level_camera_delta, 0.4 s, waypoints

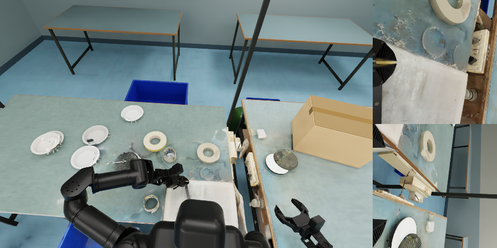R 512 946 298, -30 27 92, 95 -1 31, 94. L 26 1030 424, 69 71 15, 21 1 -98, 3. Camera 1087, 2 76 65, 100 -3 0

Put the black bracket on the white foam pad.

L498515502499500500530
